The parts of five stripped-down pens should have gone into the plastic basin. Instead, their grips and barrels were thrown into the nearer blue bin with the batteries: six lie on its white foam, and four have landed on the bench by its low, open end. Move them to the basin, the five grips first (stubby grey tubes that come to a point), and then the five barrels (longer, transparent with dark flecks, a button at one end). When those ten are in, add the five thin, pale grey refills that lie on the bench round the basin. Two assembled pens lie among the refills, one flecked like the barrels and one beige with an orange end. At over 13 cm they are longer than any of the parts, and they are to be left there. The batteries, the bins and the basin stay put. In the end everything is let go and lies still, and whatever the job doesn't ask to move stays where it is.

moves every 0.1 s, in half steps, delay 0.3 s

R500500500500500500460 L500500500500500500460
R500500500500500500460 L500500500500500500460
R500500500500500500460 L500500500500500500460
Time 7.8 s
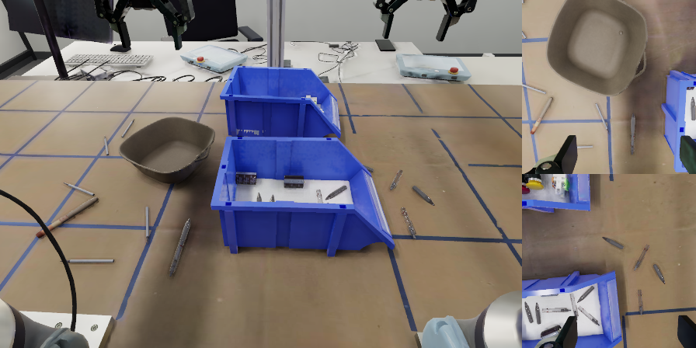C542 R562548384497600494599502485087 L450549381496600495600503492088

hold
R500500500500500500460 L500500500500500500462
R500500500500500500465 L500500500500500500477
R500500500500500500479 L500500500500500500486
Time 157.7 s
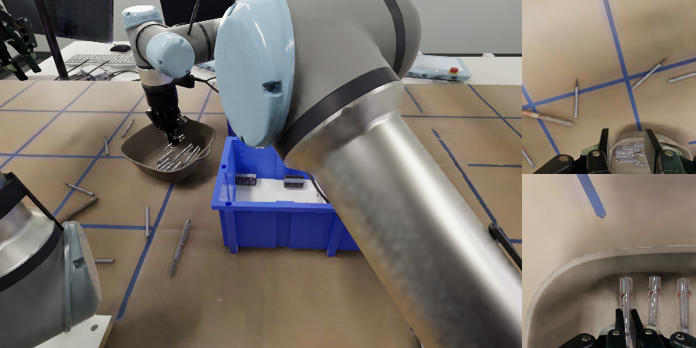C542 R435622415500600499586499450008 L371568406523597498531495595034

hold
hold
hold
hold
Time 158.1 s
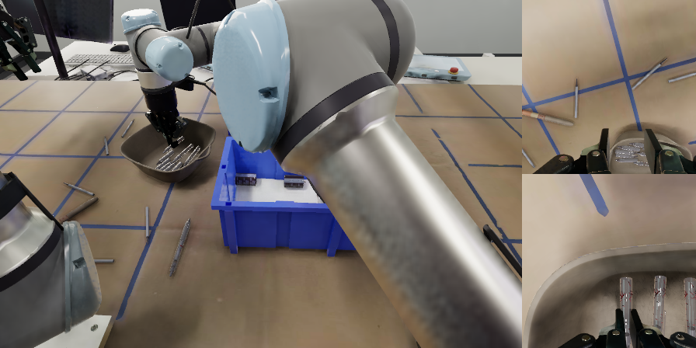C542 R434623415500600499586499449008 L371568406523597498531495595034

R500498500500500500518
R500498500500500500518
R500498500500500500518
R500498500500500500518
R500498500500500500513
hold
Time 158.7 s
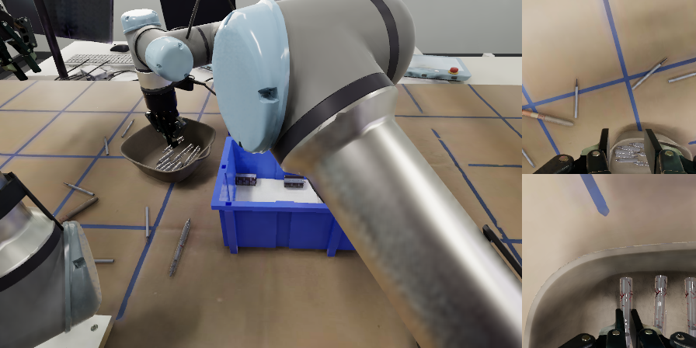C542 R434623415500600499586500449011 L371568406523597498531495595034

hold
hold
R507488500
R526458496500496500500
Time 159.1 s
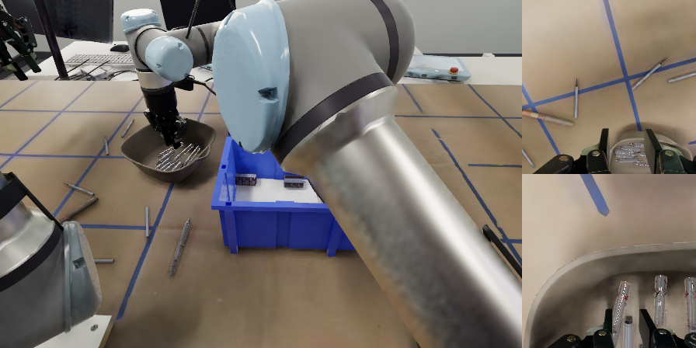C542 R434623415500600499586500449026 L371568406523597498531495595034

R556414489501494502500
R595366478500490500500
R634324460500486500500
R666294437500484500500
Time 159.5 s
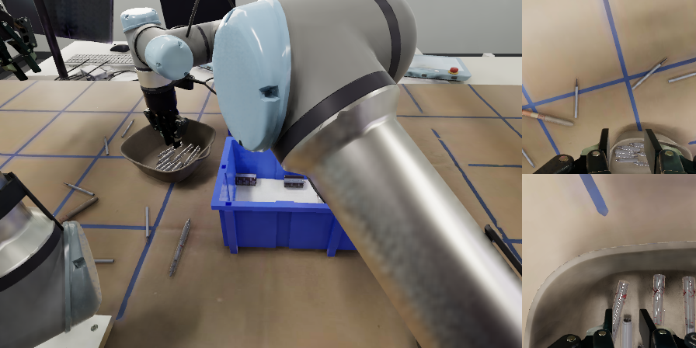C542 R435622415500600499586499449027 L371568406523597498531495595034

R638334442500486500500
R656330422500486500500
R669334400500484500500
R637372416500488500500
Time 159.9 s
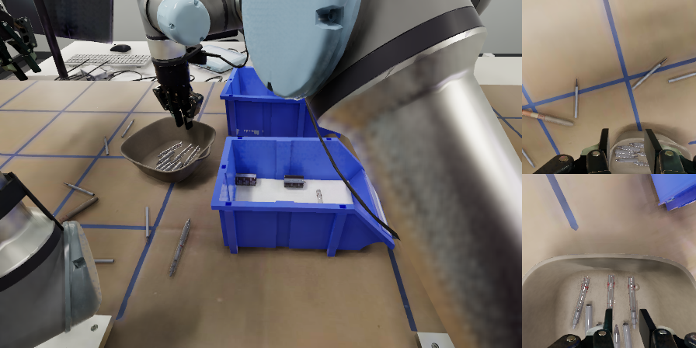C542 R449603411500600500589500454027 L371568406523597498531495595034

R650372397500486500500
R651384384500486500500
R652394373500486500500
R640412377500486500500
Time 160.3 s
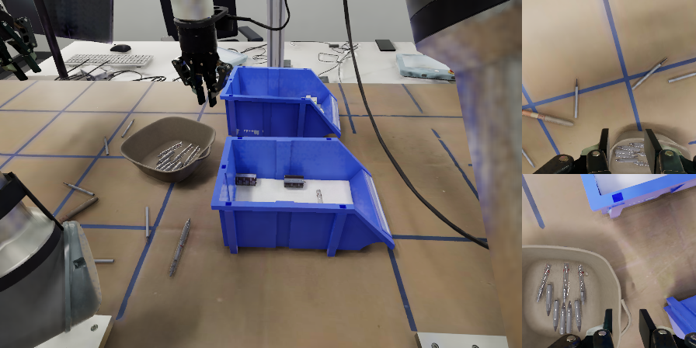C542 R467583401500600500591500459027 L371568406523597498531495595034

R609436399500490500500
R574460432500494500500
R544478458
R525490480
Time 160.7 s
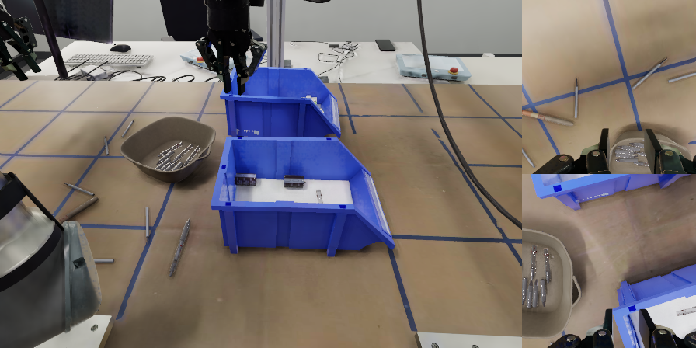C542 R484570387500600500594500465027 L371568406523597498531495595034

R513496491
R506500495
R504500499
R504500499
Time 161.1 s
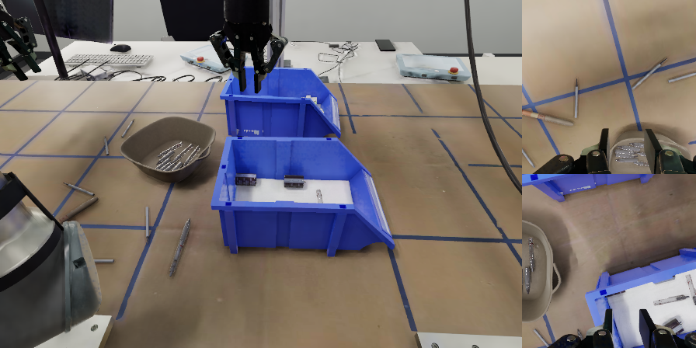C542 R491566381500600500594500467027 L371568406523597498531495595034

R503500500
hold
hold
hold
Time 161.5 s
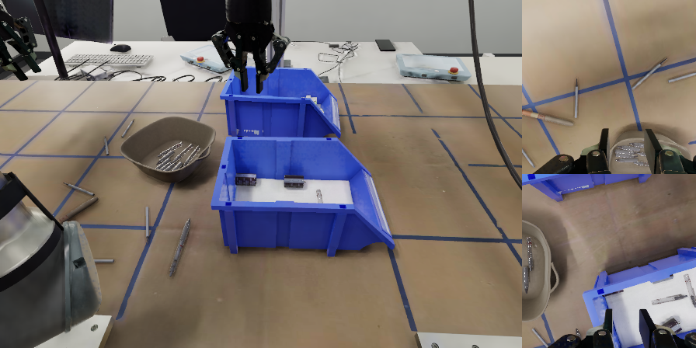C542 R492566380500600500594500466027 L371568406523597498531495595034

hold
R506510498500498500500
R529534492500496500500
R560572481500492500500
R596610463500488500500
R628644442500484500500
R648666418501480502500
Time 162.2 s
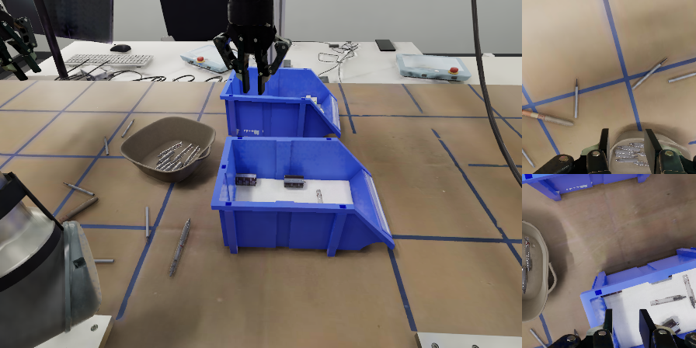C542 R493567380500600500594500467027 L371568406523597498531495595034

R656676398501480502500
R620636413501484502500
R613626406500486500500
R595606409500486500500
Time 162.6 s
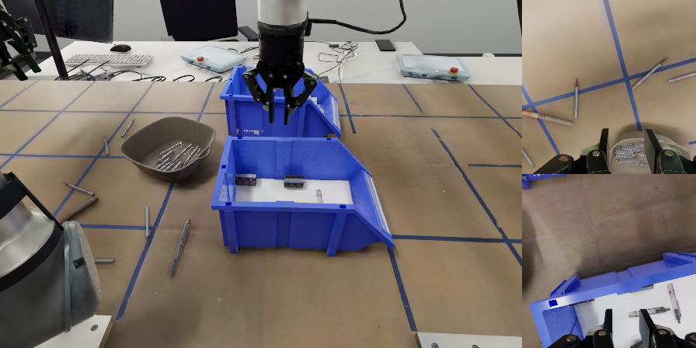C542 R507583374500600500596500473027 L371568406523597498531495595034

R577586422500490500500
R553560444500492500500
R531536465
R516518481
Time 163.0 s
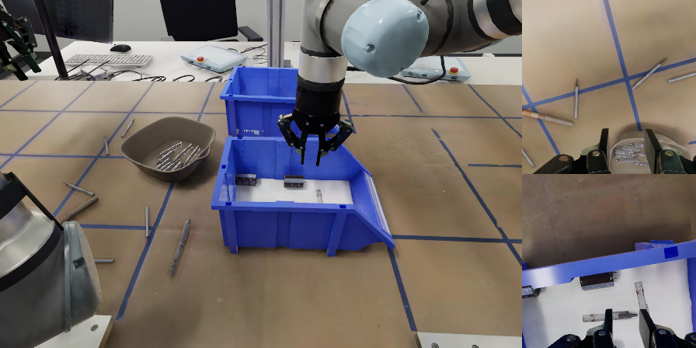C542 R521599363500600500598500479027 L371568406523597498531495595034

R506508491
R502504496
hold
hold
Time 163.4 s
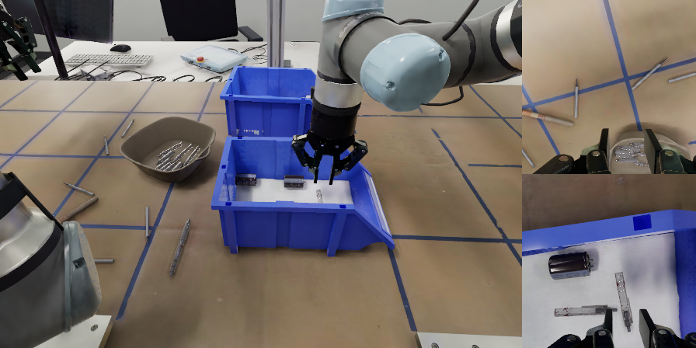C542 R526605358500600500598500482027 L371568406523597498531495595034

hold
hold
R500508503
R501518504
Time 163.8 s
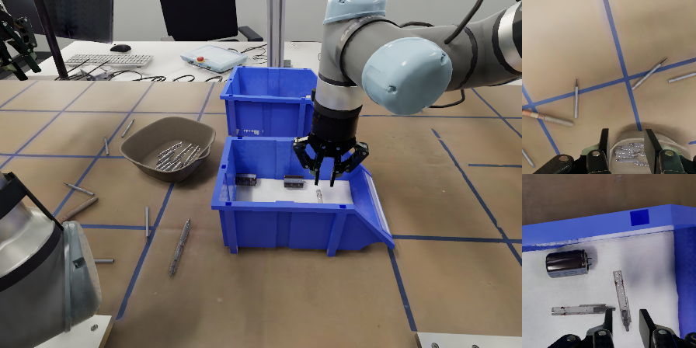C542 R526605357500600500598500482027 L371568406523597498531495595034

R502528506
R502536506
R501542504500498500500
R501542504
R501544502
R501544502
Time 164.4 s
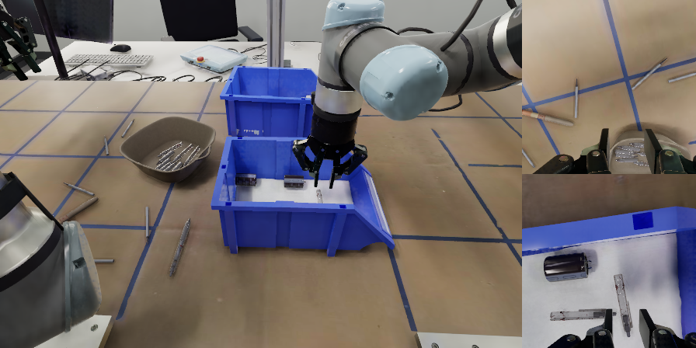C542 R526608358500600500598500482027 L371568406523597498531495595034

R501544502
R500544500
R500544500
R502544499
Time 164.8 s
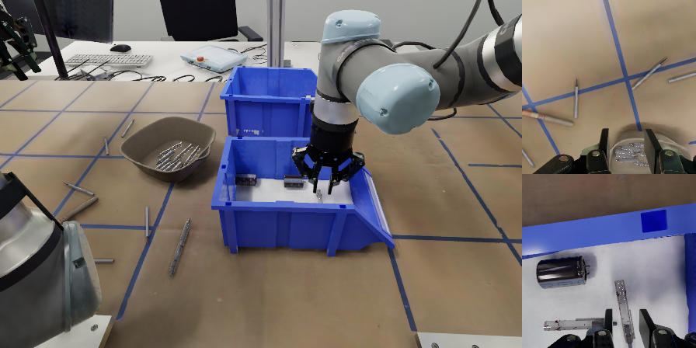C542 R526613358500600500599500483027 L371568406523597498531495595034

R502534499
R502524499
R502514499499500498473
R502508499499500498473
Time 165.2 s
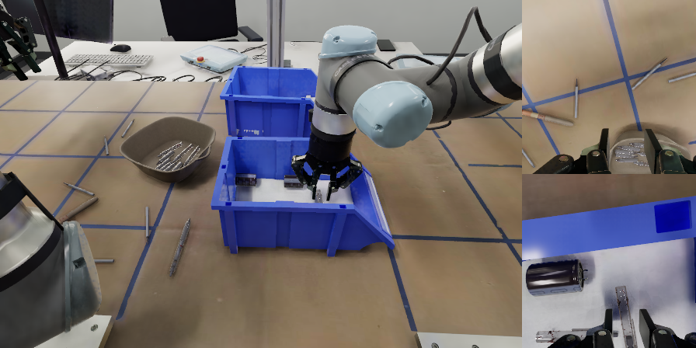C542 R526618358500600500599500483027 L371568406523597498531495595034

R502504499500500500473
hold
R499500498500500500484
R499498498500500500491
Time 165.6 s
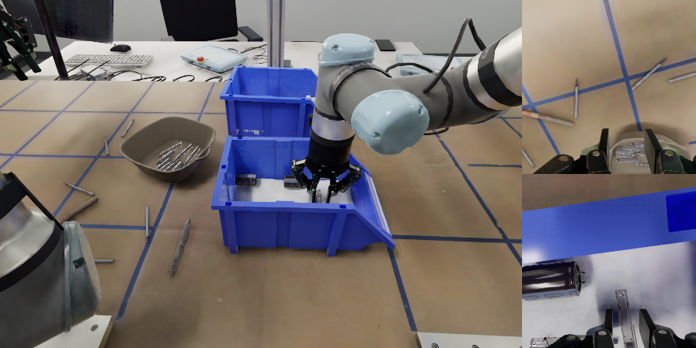C542 R527620358500600500599500483021 L371568406523597498531495595034

R499498498500500500491
R500498500500500500491
hold
hold
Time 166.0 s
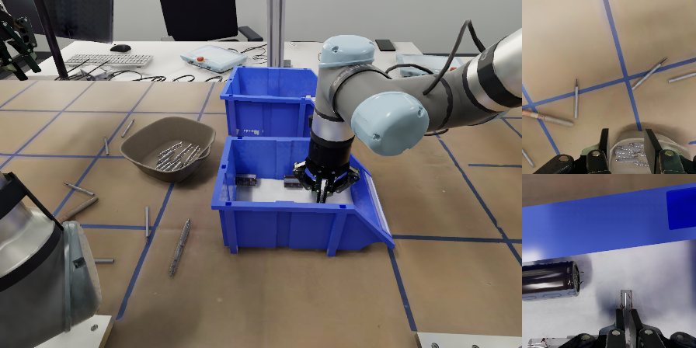C542 R527620358500600500599500483009 L371568406523597498531495595034

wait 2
R498486501
R498476501
R498464501
R498458501
R498454501
R500452500
R500450500
R500450500
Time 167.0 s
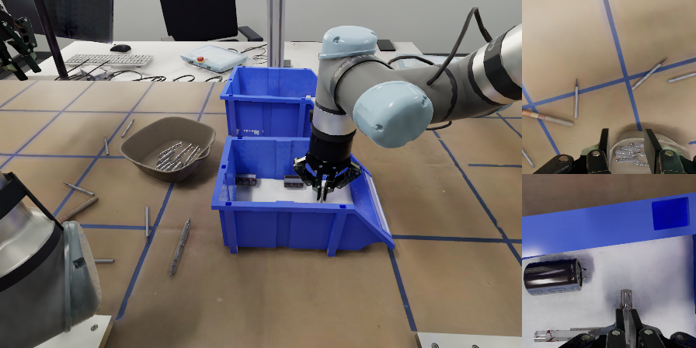C542 R527617358500600500599500483009 L371568406523597498531495595034

R500450500
R498450501
R498450501
R498450501
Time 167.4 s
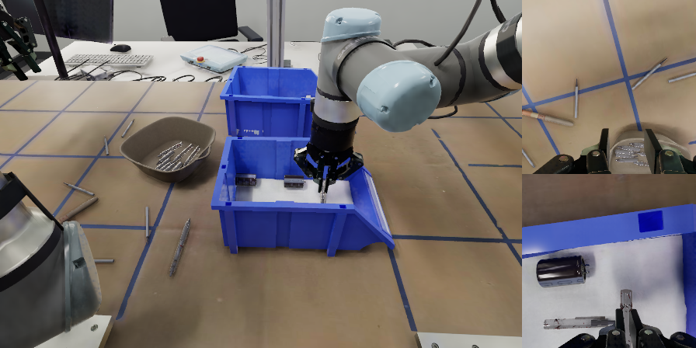C542 R527611358500600500599500483009 L371568406523597498531495595034

R500450500
R500450500
R500450500
R500450500
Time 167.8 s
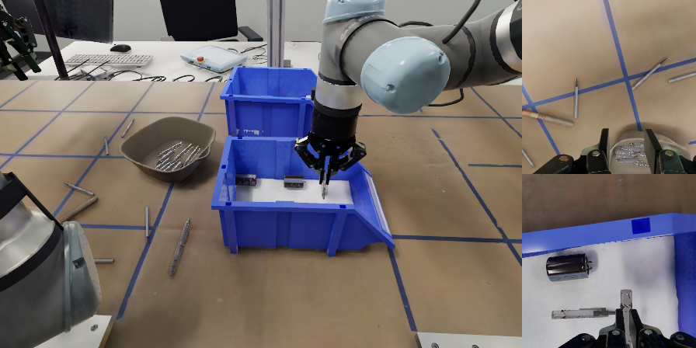C542 R527605358500600500599500483009 L371568406523597498531495595034

R500454500
R500466500
R498478501
R500488503
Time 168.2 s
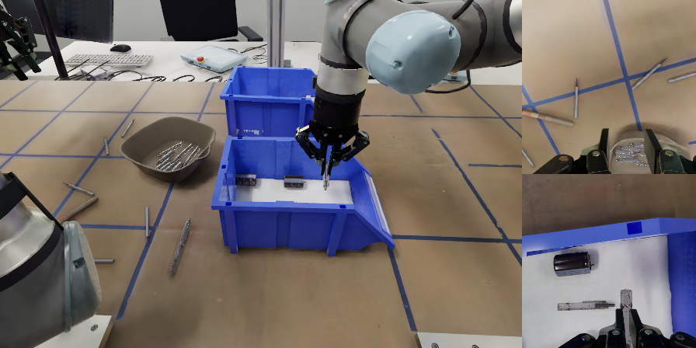C542 R527599358500600500599500483009 L371568406523597498531495595034

R500494503
hold
hold
hold
